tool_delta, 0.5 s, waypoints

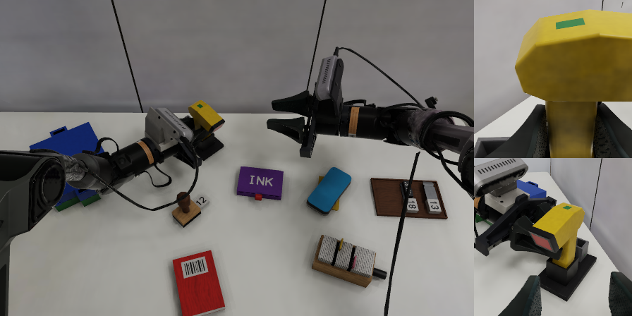R 75 538 500, -94 18 28, 27 -9 96, 40. L -80 619 540, 72 19 66, 68 0 -74, 27. Camera 688, 0 80 59, 100 0 0

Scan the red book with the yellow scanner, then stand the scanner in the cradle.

R500500500500500500501 L496495486502498499513
